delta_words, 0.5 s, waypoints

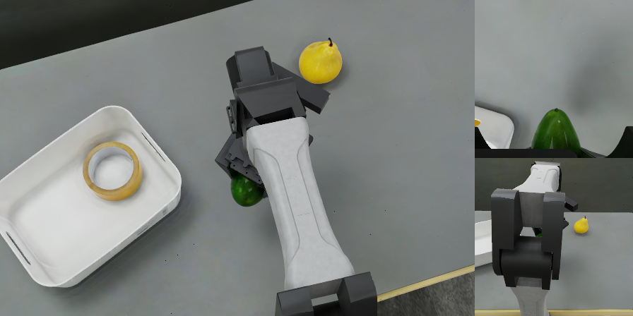R 17 892 273, 4 99 10, 85 2 -52, 50. Camera 1040, 0 94 33, 100 0 0

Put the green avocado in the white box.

R left 199 up 1 near 40 tipaway 2 ccw 31 tipleft 1 close 41
